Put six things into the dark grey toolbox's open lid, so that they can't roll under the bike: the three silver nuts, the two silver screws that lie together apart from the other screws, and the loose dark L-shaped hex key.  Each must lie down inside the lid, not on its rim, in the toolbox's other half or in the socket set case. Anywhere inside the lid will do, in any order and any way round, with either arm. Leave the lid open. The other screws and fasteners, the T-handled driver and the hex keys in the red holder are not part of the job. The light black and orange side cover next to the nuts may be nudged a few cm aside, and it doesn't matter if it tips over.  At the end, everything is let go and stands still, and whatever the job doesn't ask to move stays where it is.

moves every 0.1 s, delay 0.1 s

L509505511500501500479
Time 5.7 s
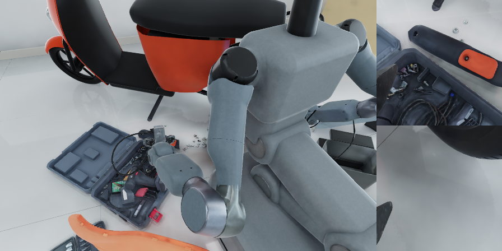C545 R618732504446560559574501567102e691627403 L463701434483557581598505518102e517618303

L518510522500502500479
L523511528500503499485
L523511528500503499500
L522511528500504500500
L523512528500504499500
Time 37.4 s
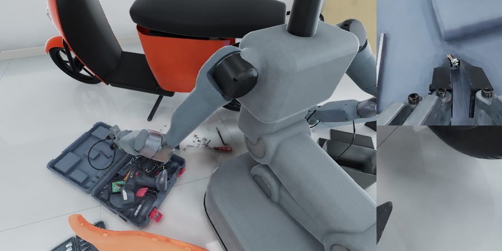C545 R618732504446560559574501567102e691627403 L389753460452574547571501570010e475642371

L500500501500500500520
L500500501500500500520
L500500501500500500515
hold
hold
hold
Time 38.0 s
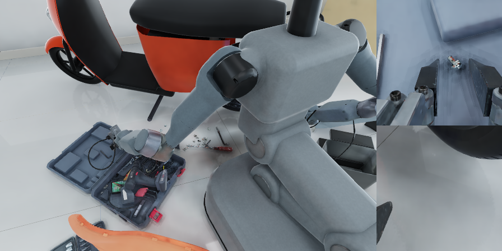C545 R618732504446560559574501567102e691627403 L389753460452574547571501570028e475642368

hold
L507479502
L514458504
L519454509
L524463511
L531476510
L532480509501502501500
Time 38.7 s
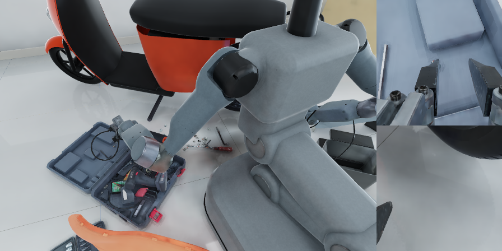C545 R618732504446560559574501567102e691627403 L398736462452574547571502570028e475640357

L534482509501503500500
L535488508
L535491509501502500500
L539496510501503500500
L539498508
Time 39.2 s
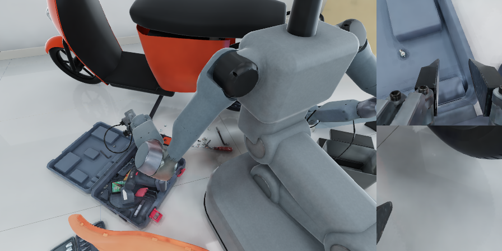C545 R618732504446560559574501567102e691627403 L415731467453573549573502568028e479640351

L539498509500502499500
L539498509500503499500
L537498509500503500500
L538499508500503500500
L539499508
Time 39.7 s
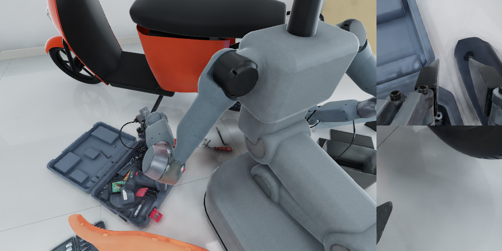C545 R618732504446560559574501567102e691627403 L435730471455573551576502565028e485644349

L538499507501503500500
L539499508501503500500
L537499507500503500500
L539498509500503499500
L538498508
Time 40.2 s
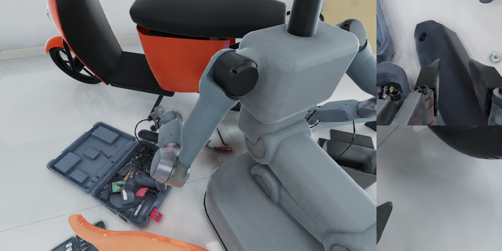C545 R618732504446560559574501567102e691627403 L452729475457573553579502562028e490647349

L538499508500503499500
L538499508500503499500
L536499506500503500500
L539499508
L538500507500502500500
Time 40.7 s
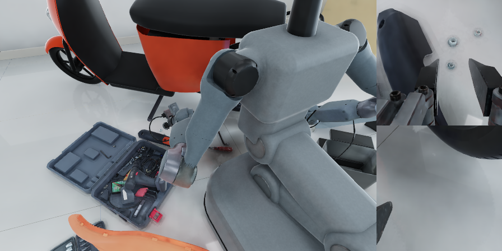C545 R618732504446560559574501567102e691627403 L470729479459573555581502558028e496651351

L539500508501503500500
L537501508
L536504507500502499500
L537505508
L534505508500502500500
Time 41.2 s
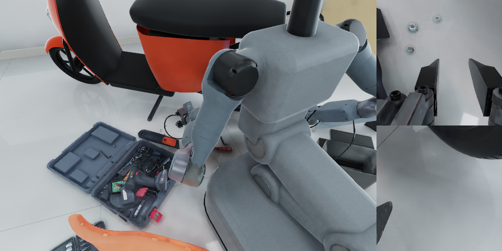C545 R618732504446560559574501567102e691627403 L488730484461573557583501555028e504654354

L535508509
L533511509500502500500
L534512509
L531514509499502500500
L532516509e510506517
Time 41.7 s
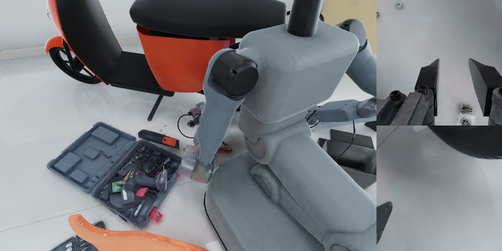C545 R618732504446560559574501567102e691627403 L507735490463573558585501552028e513658361

L530517509
L531517509
L531517509
L529518508e510504520
L527517507e505503521
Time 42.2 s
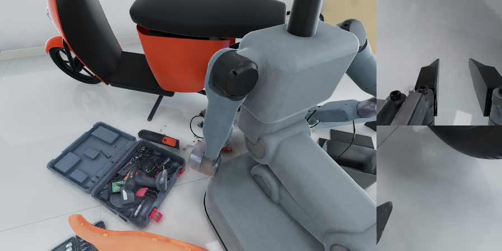C545 R618732504446560559574501567102e691627403 L522743494464573558585501552028e519661369

L523515507
L522513507
L518512505
L513509503e498500515
L506510501e491499514
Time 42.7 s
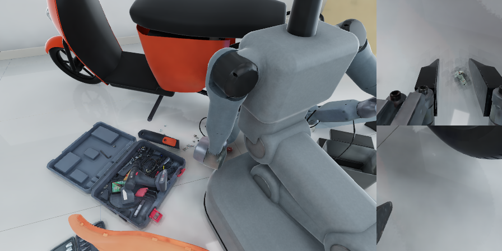C545 R618732504446560559574501567102e691627403 L533749497464573558585500552028e523662377

L500510503
L498511500
L500510500
L501508501e492499509
L500508501e490498511
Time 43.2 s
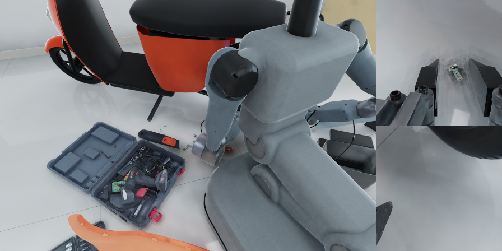C545 R618732504446560559574501567102e691627403 L534753498464573558585501552028e521661381

L497507501
L498506499
L499504499
Le496499503
Le495499503
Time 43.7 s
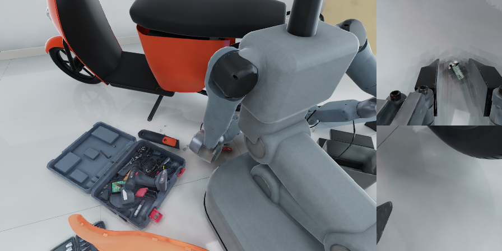C545 R618732504446560559574501567102e691627403 L533755498464573558585501552028e520661384

hold
L498500499
hold
hold
hold
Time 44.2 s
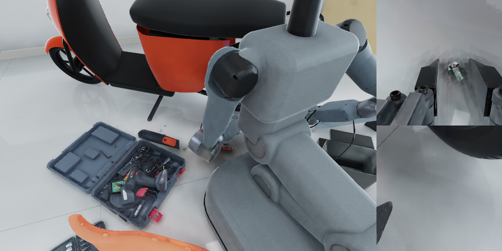C545 R618732504446560559574501567102e691627403 L533755498463573558585501552028e519661384

L501500500500501500472
L501500500500501500472
L501500501500500500484
L501499501500500500492
L500499501500500500492
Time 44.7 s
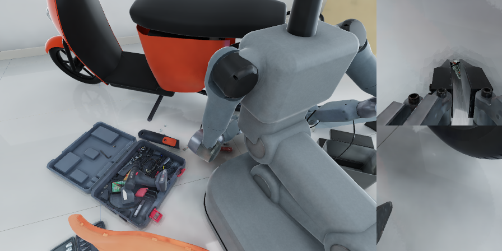C545 R618732504446560559574501567102e691627403 L533755498464573558586502552010e518661384

L500500500500500500492
L500478500
L500456500
L503466503
L504487503
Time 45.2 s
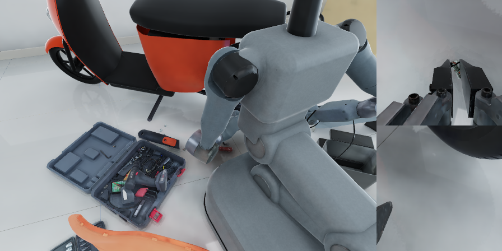C545 R618732504446560559574501567102e691627403 L533744499464572559586501551010e516661382

L500501497
L500501498
L500501498
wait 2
L487494497
L473488494
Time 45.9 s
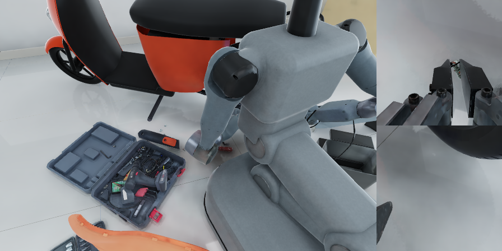C545 R618732504446560559574501567102e691627403 L532744498464573558586501551010e513660380

L465485494
L469484495
L470484495
L469484494
L468485494
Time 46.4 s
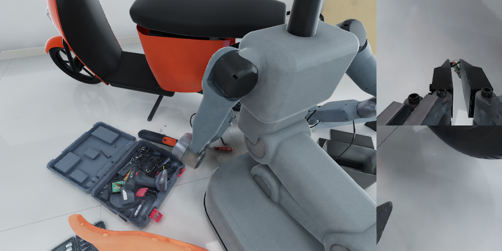C545 R618732504446560559574501567102e691627403 L514737494464573558586502552010e502657373

L468486494
L468486494
L467488494
L467490494501499500492
L466491493501498500492
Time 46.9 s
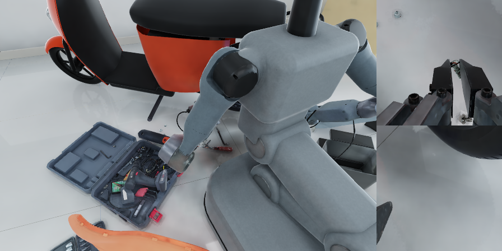C545 R618732504446560559574501567102e691627403 L497731490463573558585502552010e491652367

L466494493500498500492
L465495493500498500492
L465496493500498500492
L464498493500498500492
L464499492500497500492e493493489
